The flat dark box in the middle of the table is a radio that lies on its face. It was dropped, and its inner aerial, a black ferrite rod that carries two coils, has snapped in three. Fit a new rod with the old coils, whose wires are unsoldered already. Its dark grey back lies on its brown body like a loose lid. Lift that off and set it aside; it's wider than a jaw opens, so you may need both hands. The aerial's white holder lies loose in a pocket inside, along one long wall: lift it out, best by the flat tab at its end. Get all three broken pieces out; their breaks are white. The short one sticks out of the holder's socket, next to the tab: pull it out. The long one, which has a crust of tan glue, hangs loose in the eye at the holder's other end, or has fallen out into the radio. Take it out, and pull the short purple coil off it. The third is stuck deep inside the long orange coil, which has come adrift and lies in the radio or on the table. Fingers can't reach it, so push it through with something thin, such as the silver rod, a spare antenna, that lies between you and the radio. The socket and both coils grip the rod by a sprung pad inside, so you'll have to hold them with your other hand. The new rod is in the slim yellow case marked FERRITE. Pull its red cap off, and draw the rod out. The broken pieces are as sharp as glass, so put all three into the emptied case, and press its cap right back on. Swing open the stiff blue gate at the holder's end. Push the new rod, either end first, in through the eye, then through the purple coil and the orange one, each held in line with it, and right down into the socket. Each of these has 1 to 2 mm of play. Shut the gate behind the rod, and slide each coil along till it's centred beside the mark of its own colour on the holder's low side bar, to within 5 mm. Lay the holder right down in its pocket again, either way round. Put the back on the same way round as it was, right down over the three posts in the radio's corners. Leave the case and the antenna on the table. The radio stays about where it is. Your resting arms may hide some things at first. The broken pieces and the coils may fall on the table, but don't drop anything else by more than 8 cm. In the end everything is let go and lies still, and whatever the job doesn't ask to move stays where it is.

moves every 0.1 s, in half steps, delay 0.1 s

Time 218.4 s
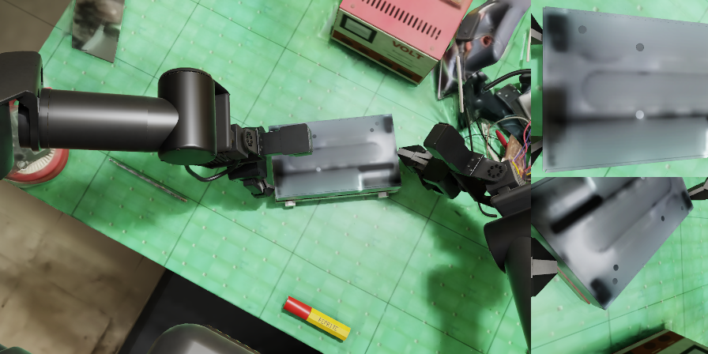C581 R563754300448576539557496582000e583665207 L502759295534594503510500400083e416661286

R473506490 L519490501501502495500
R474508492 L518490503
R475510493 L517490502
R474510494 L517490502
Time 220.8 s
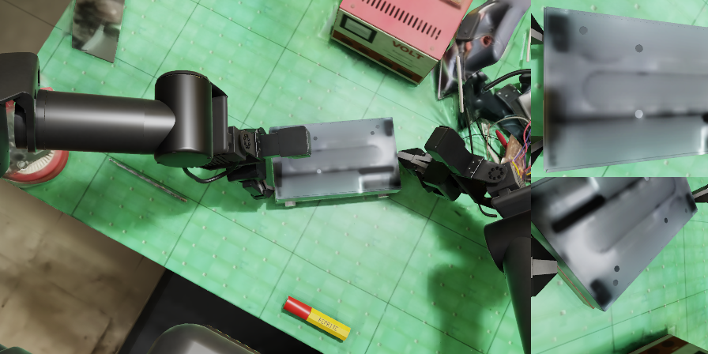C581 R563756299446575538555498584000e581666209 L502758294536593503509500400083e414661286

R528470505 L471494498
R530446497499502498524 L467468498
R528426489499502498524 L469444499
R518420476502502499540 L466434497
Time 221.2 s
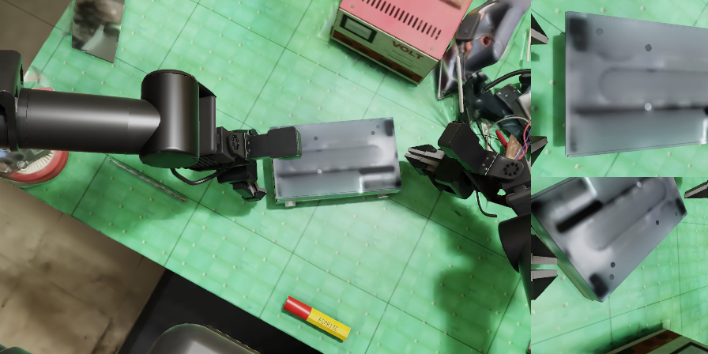C581 R566748299445575537555499584013e586663206 L498754293536593502509499400083e409658285

R513428463502502499540 L456436488
R507460473502500499540 L446448478501500502495
R509486492501500497525 L446454478501500502495
R506500499499500498511 L464476489
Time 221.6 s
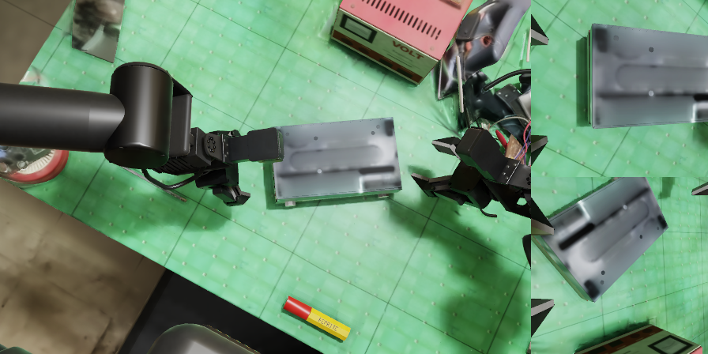C581 R568737294445575537555498584065e595657196 L490741289537593503509499400081e400652285

R508502498 L484494500e485500490
R508504498 L495502503e494506494
R506502499 L495504499
R503502498 L496502498
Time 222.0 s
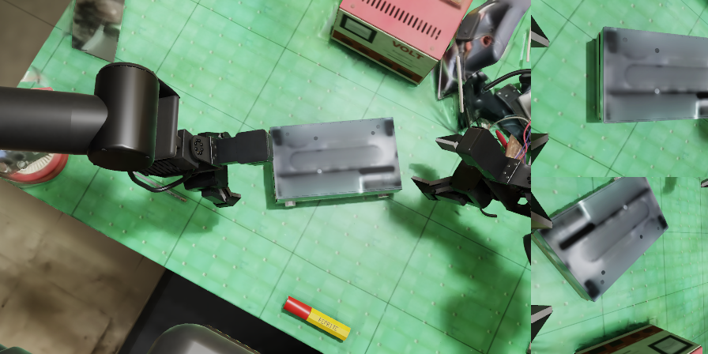C581 R568736294445575537555498584072e595657196 L487739288536593503509500400079e396650284

R503502498 L496502500
hold
hold
hold
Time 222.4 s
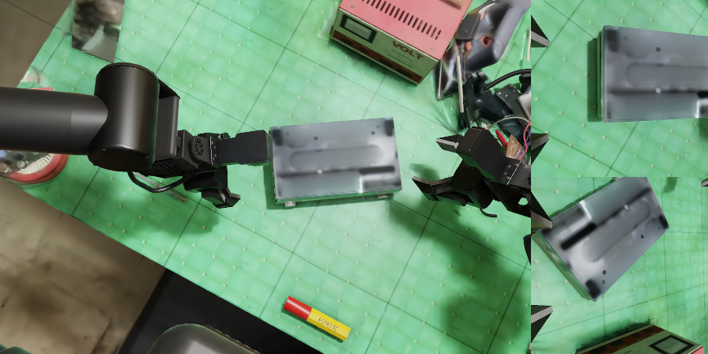C581 R568737294445575537555498584072e595657196 L487739288536593503509500400079e396650284

hold
hold
hold
hold
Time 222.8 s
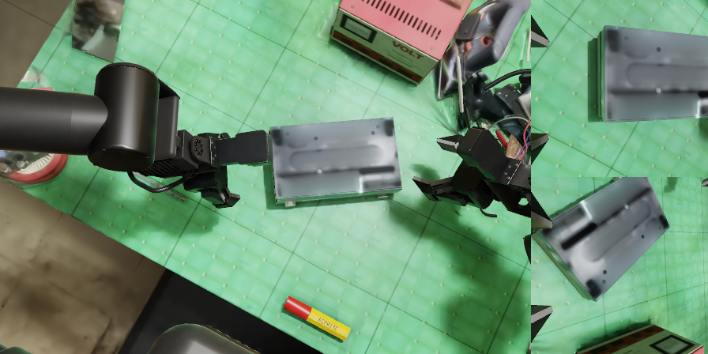C581 R569737294445575537555498584072e595657196 L487739288536593503509500400079e396650284

hold
hold
hold
hold
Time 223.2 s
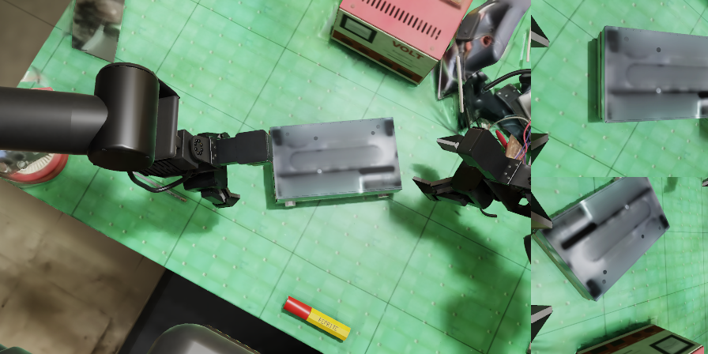C581 R569737294445575537555498584072e595657196 L487739288536593503509500400079e396650284

hold
hold
hold
hold
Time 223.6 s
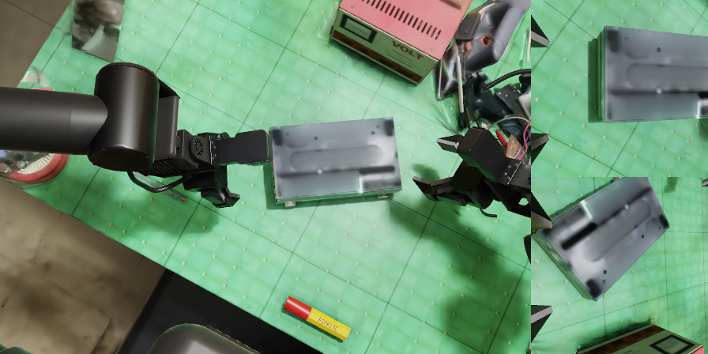C581 R569737294445575537555498584072e595657196 L487739288536593503509500400079e396650284

done
